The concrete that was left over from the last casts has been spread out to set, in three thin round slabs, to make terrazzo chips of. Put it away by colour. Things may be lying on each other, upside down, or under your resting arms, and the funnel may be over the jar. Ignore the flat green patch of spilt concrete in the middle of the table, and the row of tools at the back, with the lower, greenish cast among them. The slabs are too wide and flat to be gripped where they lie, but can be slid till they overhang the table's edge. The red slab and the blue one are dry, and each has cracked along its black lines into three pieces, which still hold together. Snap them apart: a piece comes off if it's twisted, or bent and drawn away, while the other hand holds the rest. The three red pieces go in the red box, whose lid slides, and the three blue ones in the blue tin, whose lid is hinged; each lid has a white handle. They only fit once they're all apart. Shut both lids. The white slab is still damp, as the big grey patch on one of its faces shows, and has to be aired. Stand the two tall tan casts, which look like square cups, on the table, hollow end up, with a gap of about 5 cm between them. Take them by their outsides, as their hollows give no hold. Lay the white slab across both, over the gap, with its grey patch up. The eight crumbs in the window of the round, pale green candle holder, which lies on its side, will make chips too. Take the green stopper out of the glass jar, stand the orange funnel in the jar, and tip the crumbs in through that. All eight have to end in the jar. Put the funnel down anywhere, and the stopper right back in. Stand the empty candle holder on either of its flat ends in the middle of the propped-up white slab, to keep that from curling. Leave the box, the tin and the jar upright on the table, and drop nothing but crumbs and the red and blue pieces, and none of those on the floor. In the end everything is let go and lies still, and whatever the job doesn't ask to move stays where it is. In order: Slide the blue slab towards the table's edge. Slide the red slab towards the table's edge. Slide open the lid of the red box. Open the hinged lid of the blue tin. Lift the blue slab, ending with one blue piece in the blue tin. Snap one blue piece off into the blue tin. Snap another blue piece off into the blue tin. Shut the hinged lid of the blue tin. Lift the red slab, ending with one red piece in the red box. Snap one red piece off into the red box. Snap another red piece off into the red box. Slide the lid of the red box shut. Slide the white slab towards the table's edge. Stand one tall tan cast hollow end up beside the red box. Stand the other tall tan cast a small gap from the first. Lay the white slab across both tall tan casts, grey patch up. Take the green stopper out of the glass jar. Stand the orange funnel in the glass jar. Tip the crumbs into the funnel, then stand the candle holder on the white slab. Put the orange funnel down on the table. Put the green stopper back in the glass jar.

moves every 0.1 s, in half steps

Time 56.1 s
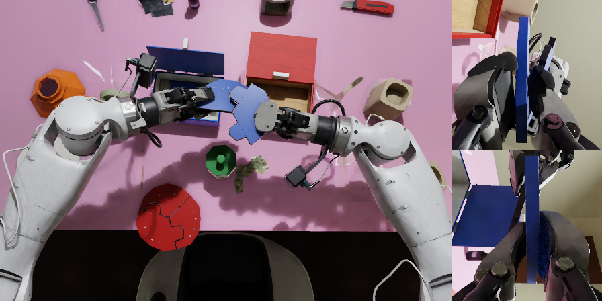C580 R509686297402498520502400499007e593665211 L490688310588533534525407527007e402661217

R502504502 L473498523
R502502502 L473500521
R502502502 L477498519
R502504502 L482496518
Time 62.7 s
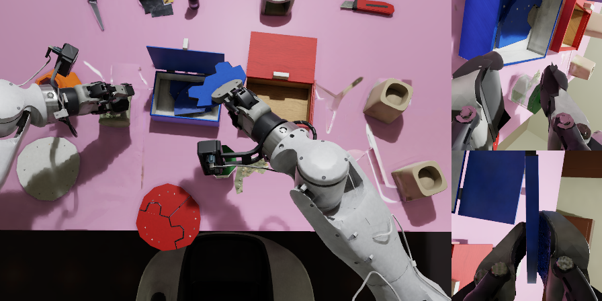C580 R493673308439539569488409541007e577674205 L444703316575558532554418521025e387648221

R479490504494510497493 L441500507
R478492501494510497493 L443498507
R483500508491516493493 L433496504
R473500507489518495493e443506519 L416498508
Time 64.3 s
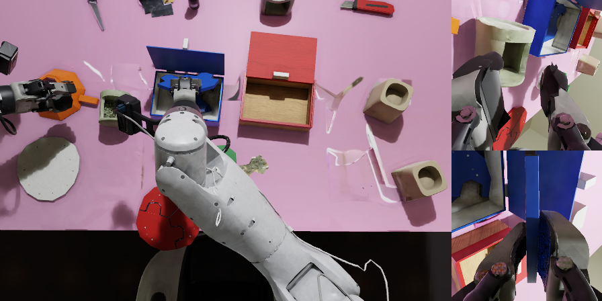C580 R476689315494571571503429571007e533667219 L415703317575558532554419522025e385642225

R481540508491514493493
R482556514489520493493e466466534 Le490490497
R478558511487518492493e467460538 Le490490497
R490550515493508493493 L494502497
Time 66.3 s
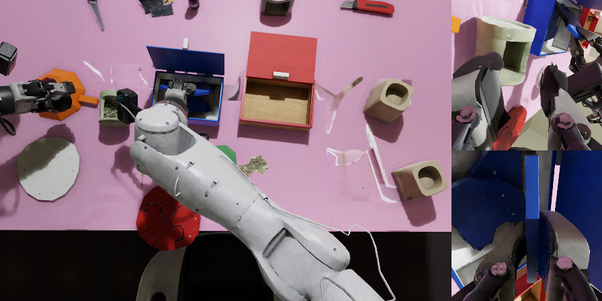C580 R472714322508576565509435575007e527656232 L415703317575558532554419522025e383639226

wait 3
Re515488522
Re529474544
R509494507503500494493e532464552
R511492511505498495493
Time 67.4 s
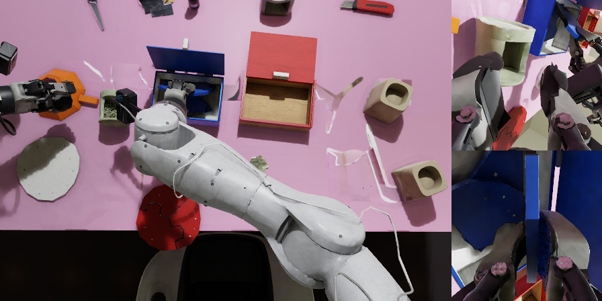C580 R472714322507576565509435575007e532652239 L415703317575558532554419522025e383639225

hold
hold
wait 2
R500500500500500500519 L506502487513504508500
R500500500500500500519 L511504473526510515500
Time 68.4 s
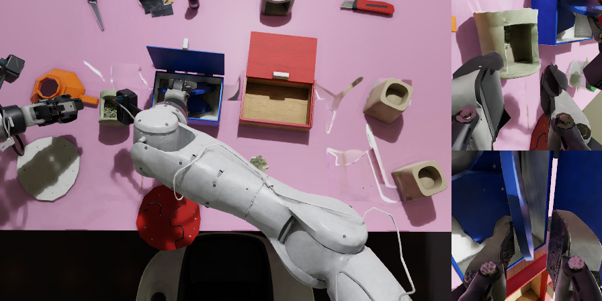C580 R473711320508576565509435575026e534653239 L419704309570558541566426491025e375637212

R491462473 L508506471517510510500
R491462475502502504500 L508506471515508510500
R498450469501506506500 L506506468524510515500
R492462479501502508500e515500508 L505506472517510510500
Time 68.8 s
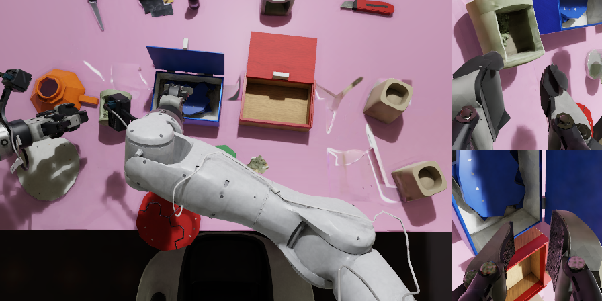C580 R471702314507576565513435575026e537654239 L421705304569557545571434476025e371633206

R497474496504510517500e517500506 L508506471517510510500
R503470506507520523500 L508504471526510515500
R501470510509522529500 L513508457528514516505
R503480512507522529500 L513510455528516516505
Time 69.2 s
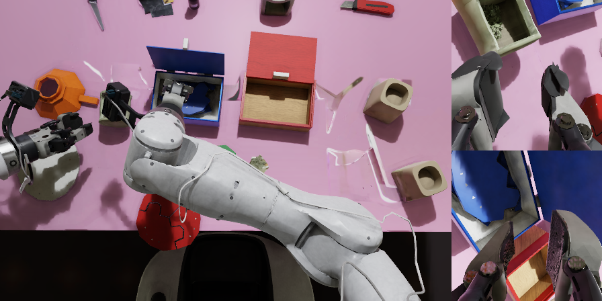C580 R471697316503574568534436569026e540655239 L423706298567555550574448458028e369630201

R504484515505524529506 L511510457528514518500
R502482514504524531506 L511508459528514518500
R502482514504524531506 L513508459528514516500
R504484515503524529500 L513510459528514516500
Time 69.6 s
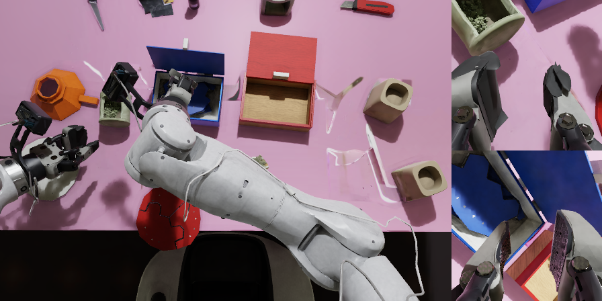C580 R472693319499572570558444559032e540657238 L426707291566550555574468441030e367626197

R504482515501524528500 L511510459528514518500
R502482514501526528500 L511510457528514518500
R500480514499526528500 L513512457530514516500
R500482514499524528500 L513512457528512516500e498498480
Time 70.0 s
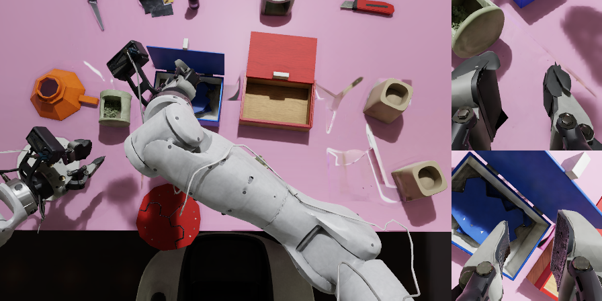C580 R473689322498571570578457546033e539658237 L429708284566545560570492429030e366623194

R502482516497526528505 L513512457528512518500
R500484514497526528505e495492507 L513508459528514516500
R500482514495526528500e495490509 L513508459528514516500
R506480519495526526500 L513512459528512516500
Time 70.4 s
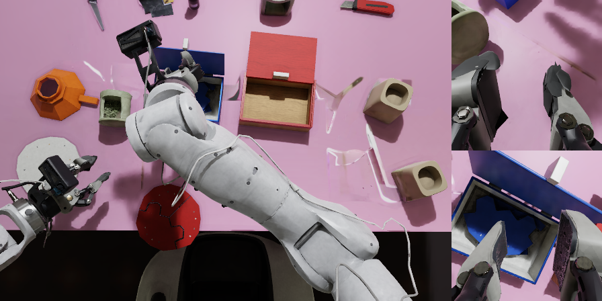C580 R473685325497573568592475531037e538657237 L431709276567539563562517423030e366623191

R504480517495528528500 L515512460528514516505
R500480516493528527500 L515510460530514516505
R500482514491526525500e487484510 L513510459530512516500
R502480516491526525500e489484511 L511512459528512516500
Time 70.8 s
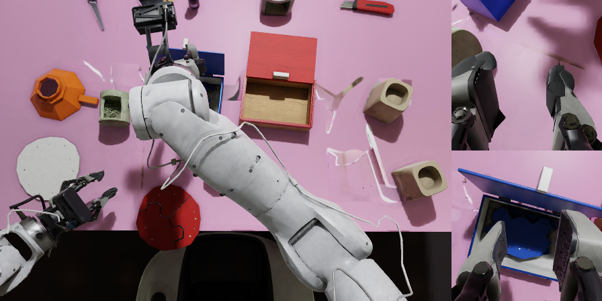C580 R474682328496576565599495512037e535655238 L435710269569532564551541424034e367625189

R503486512496516514500 L511512459528514518500
R500494504500504504500 L511512461528514518500
L511512461528512516500
L511512461530512516500
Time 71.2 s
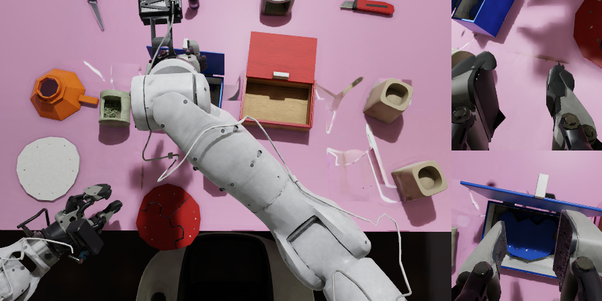C580 R474680329495577564600499508037e534654238 L438712262572526564537563432034e368627187

L511512459530512516500
L511512461528512516500
L511512461528512518500
L511512463528512518500
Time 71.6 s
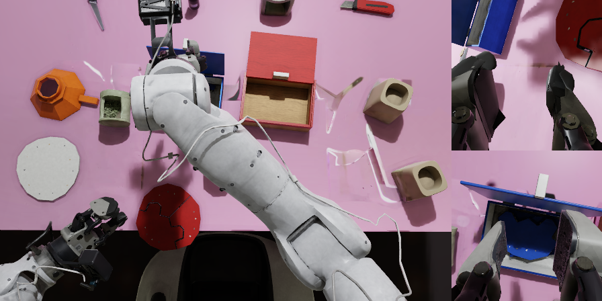C580 R474680329495577564600499508037e534654238 L441713254576521562523581445034e369629184

L511510461528514516505
L511510461530512516505
L511512463530512518500
L511512461528512518500
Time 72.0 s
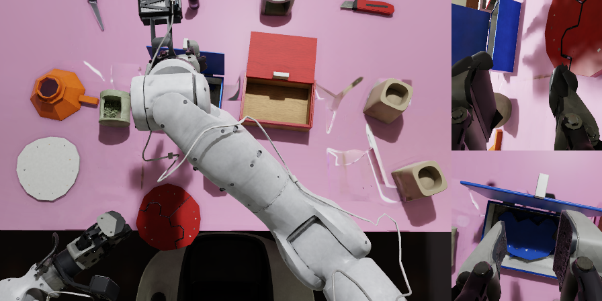C580 R474680329495577564600499508037e534654238 L444714246580517558507593464039e371632182

L511510463528512516500
L511510463528512516500e517520464
L511518463530512516500e523528457
L506524466530510516500
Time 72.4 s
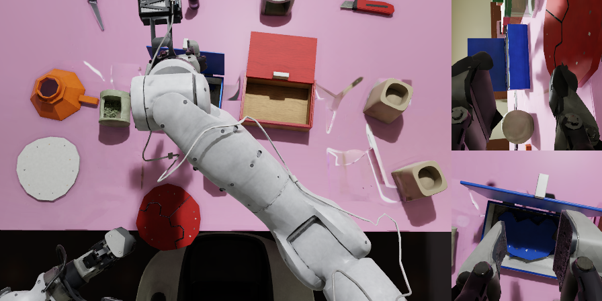C580 R474680329496576564600499508037e534654238 L447717238584513553494599485039e374636176

L500536480519506510500
L497538496507500505500
L498534502e528534483
L500528498502502502500e528530481
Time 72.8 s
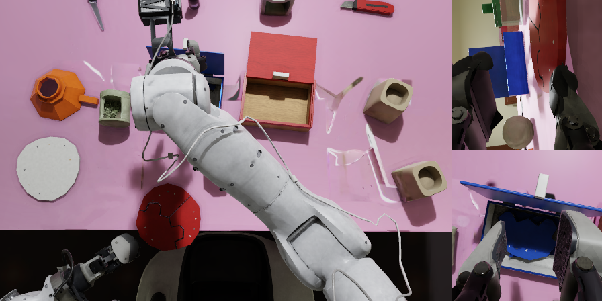C580 R474680329496576564600499508037e534654238 L448723236585513552490599491039e379642173

L496524502
L494520501502498502500
L496516502
L498516502504500500500
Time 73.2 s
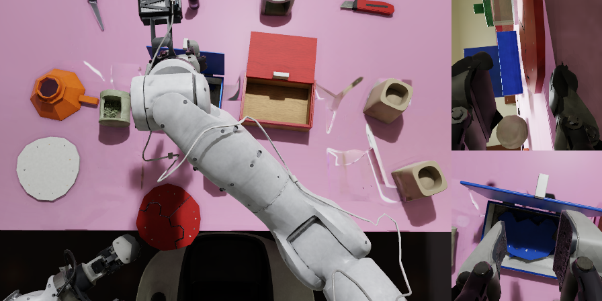C580 R474680329496576564600499508037e534654238 L447727236584513552489599493039e382646171

L500516500e522520489
L500514500e522518485
L494508501
L494504501
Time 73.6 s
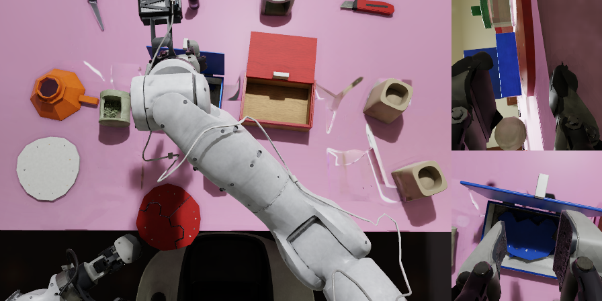C580 R474680329496576564600499508037e534654239 L448729236585512552489599494039e385649170

L496502500
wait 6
R505508529496500500500
R509516558492500499500
R514516568492502501500
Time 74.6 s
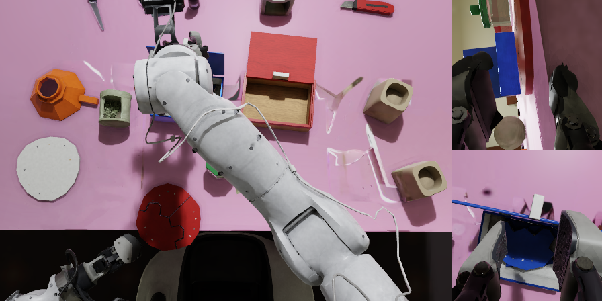C580 R475683336495578562600499509037e532649241 L447729236585513552489599494039e385649170

R512522564492500501500
R513532562492500499500
R512534554492502499500e478426534
R505546527494502499500e485454520
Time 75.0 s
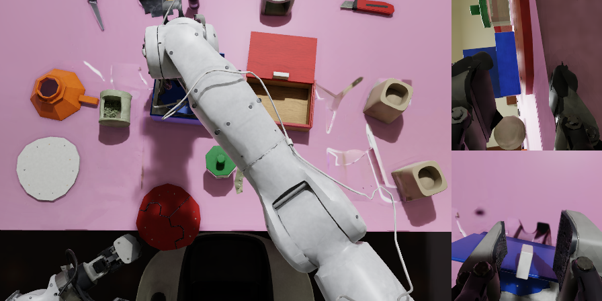C580 R477690347495581558600500509037e527639246 L447729236585513552489599494039e385649170

R507558509
R500548496
R496522463492500501500
R492502437490500501500
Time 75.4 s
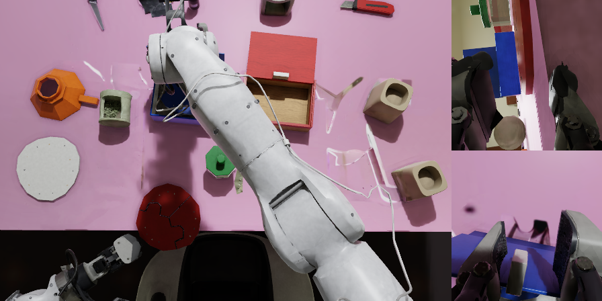C580 R477696344496583556600499508037e527639246 L447729236585513552489599494039e385649170

R490502450494498501500
R488504448490498501500
R492504435484500498500e526518499
R491504444488500499500e524512501
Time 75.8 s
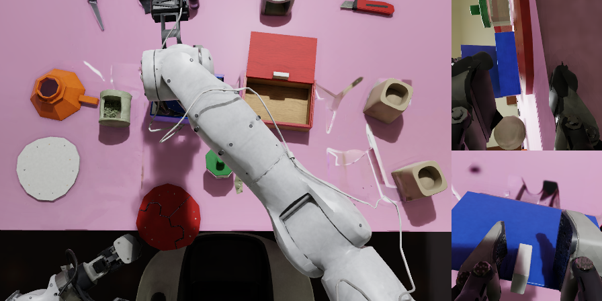C580 R476697332496587549600499509038e532646244 L447729236585513552489599494039e385649170

R494514449488498497500
R493526441486500500500
R494528449488500501500
R495538455488500499500
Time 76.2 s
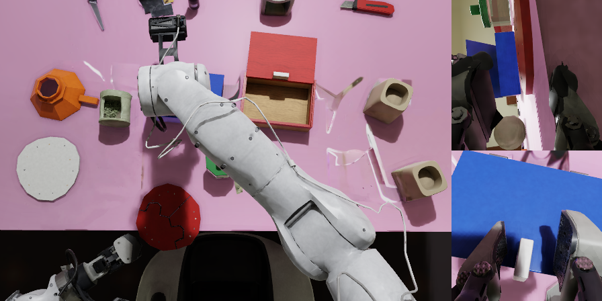C580 R475701322497591541600499509038e534650242 L447729236585513552489599494039e385649170

R495544455488500499500
R495544457488500499500
R496540469490500499500
R497536477490500499500
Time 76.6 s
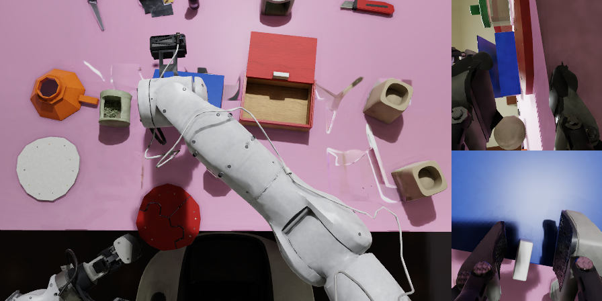C580 R474709315498594535600499509038e534652240 L447729236585513552489599494039e385649170

R496534481490500501500
R497518490
R499516492e503494506
R497516494496500500500e501492506
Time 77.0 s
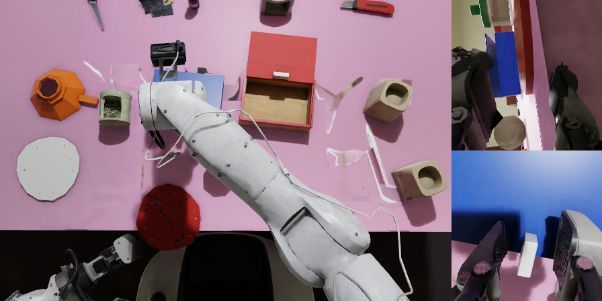C580 R473714313497595531600500509038e533652240 L447729236585513552489599494039e385649170

R504516498
R500514498496500500500
R499514494
R499514494494502499500
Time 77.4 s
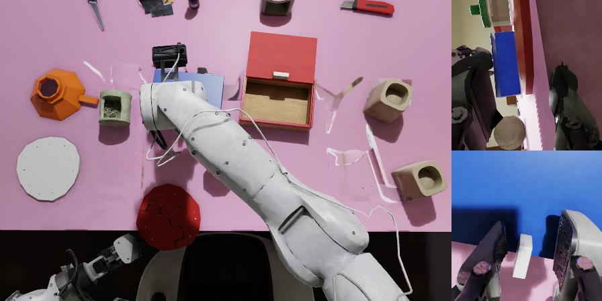C580 R474717313498596530600499510038e532651240 L447729236585513552489599494039e385649170

R497514494
R498506498
hold
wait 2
L517504510505500495500
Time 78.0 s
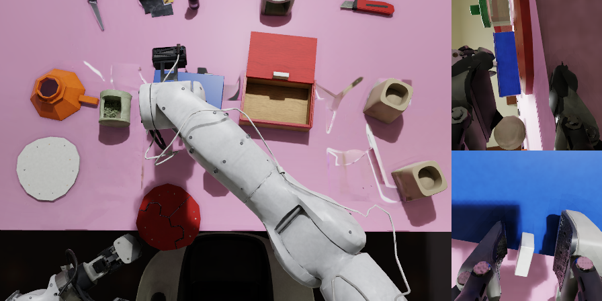C580 R473718312499596529600499509038e531651240 L448729236585512551490599494039e386649170

L532504520507500491500
L529502526505498491500e547538494
L521500523503498494492
L520502521502498498492
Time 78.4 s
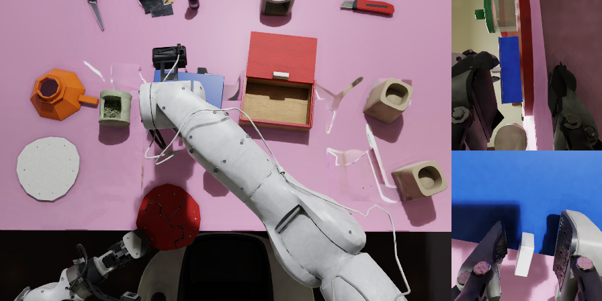C580 R473718312499596528600499509038e531651240 L453730239585506552494600497034e393655168

L520500517502500500494
L516500514
L515498512e523512491
L515488510500500498486e520508482
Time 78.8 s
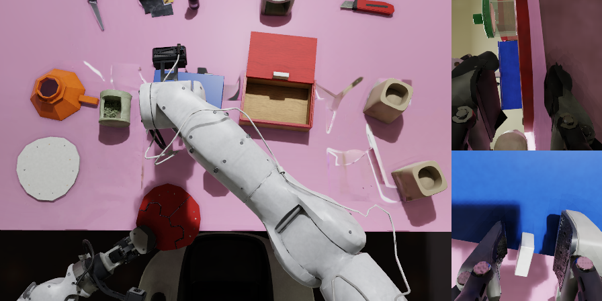C580 R473718312499596528600499509038e531651240 L456730241585507552494600497029e396657168

L511480509500498498486
L507484505502500500473
L505492505502500500480
L502498504500500500491
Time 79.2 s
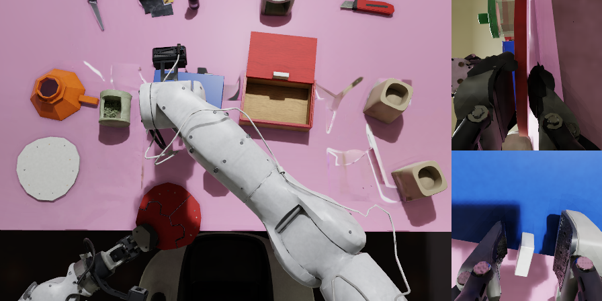C580 R473718312499596528600499509038e531651240 L457728242585506552494600497007e396656166

L502498500500500500493
L502498500500500500493
L502498500500500500493
hold
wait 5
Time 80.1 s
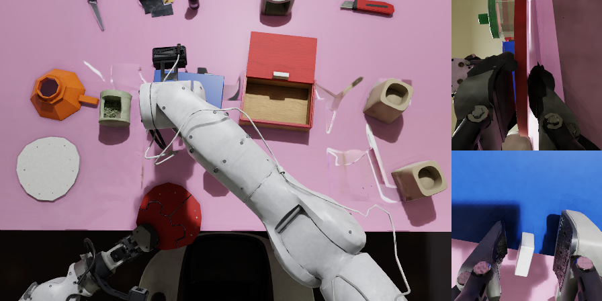C580 R473718312499596528600499509038e532651240 L457728242585506552494600497007e396656166

R504472498499500506500
R509442495499500510500
R509422505503500510500
R522436503504498521500
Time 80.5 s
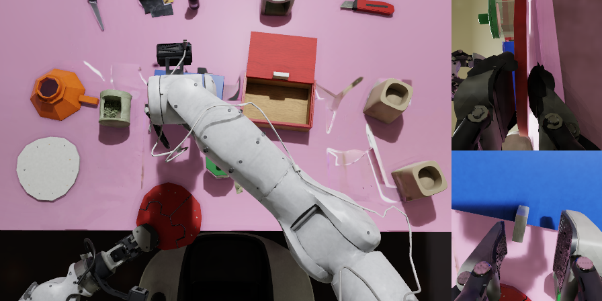C580 R475709310492596525599506509038e539653241 L457728242585506552494600497007e397656166

R538452501504500535500 Le515506494
R553472494501502540500 Le517508490
R552476490501502540500e591546461
R550478490499502538500e583536460
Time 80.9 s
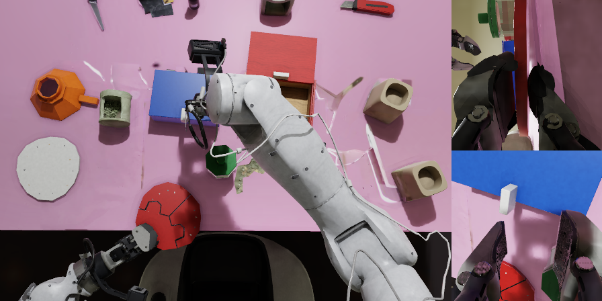C580 R484703307466591523594533509038e556662234 L457728242585507552494600497007e398657164

R551478492500502536500
R551476492501502538500 L505472509
R551478492501504538500 L506442517
R535486496501504522500e548510474 L502450514e494484479
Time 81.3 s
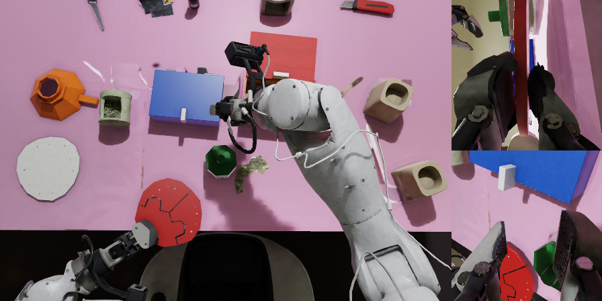C580 R493700305444580522583556507038e567668225 L458721244585507552494600497007e396655162

R529488497500504518500e544500483 L514458520502504498493e499494490
R527482497502500520500 L524454533502506498493
R536484498501502522500 L527440546504506497493
R524488501502502514500 L516458532
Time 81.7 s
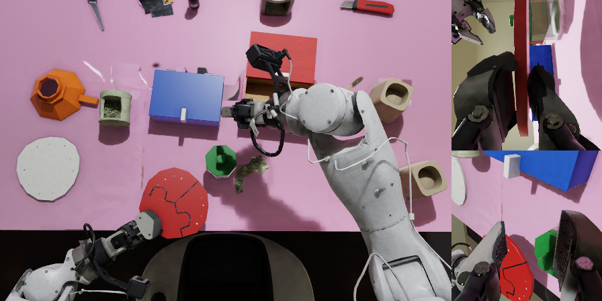C580 R499698303433572521574567506038e574669220 L462713250587505549496600498007e395654162

R524488501502504516500 L518462532502504498493
R525482497501502522500e533500478 L525458541500506500493
R535486496499502524500e539498477 L532444552502506498493
R526492501501502512500 L522462533
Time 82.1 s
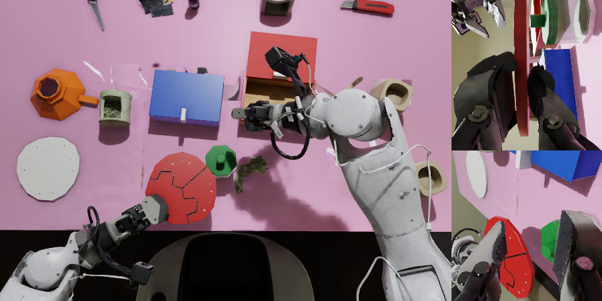C580 R503696301424561520563577505038e579670216 L466705257588505547496600498007e394654166

R526492501500504514500 L524466533504506497493
R527484497502502520500 L531464542502508498493e485508542
R537488496499504522500 L535452557502508498493e486510551
R524492499500502514500e524496487 L524466535502506498493
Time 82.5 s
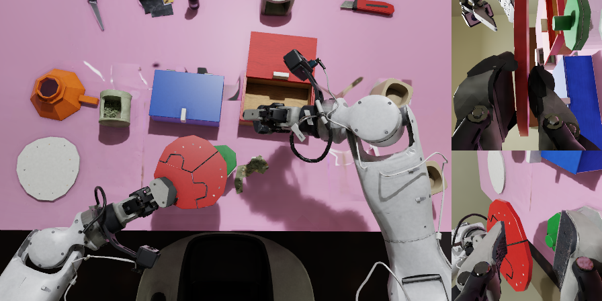C580 R508693300416550520552585504038e581671212 L472698265590504543497600498007e393656172

R524492499500502514500e526494489 L526470535502506496493
R529488495500502520500 L533470544500506498493
R535488494499502524500 L539460559502506496493
R524494499500502514500 L527470540504506497493
